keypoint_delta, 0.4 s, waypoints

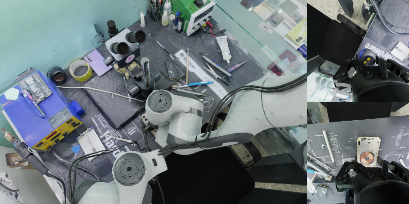R 15 933 210, -1 100 2, -82 0 -58, 76. L -53 836 17, -1 100 0, -91 -1 41, 63. Camera 937, 0 95 32, 100 0 0

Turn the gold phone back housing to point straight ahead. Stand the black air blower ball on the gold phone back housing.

R494501498471501471535500518 L501492500538502481465500514
